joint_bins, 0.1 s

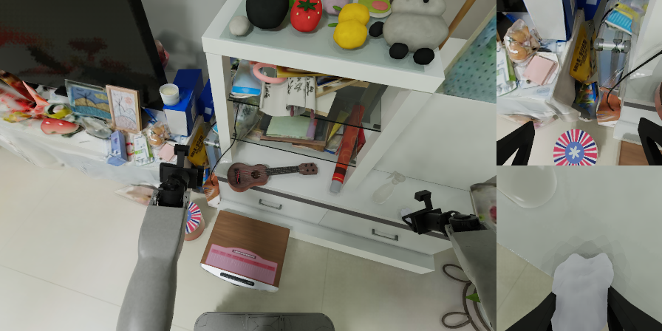R joints 6 -35 -2 67 -7 -29 34, 492 -542 412, 48 14 -87, 28 -96 0, 37. L joints -5 8 -1 -98 -1 41 -1, 600 278 576, 79 8 -61, -2 -99 -15, 89. Torso joints -485. Base. Camera 162 59 1290, 53 0 -85, 1 -100 0

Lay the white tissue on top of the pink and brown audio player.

130 127 126 133 127 125 128 84 128 128 128 128 128 128 128 252 128 128 128 128
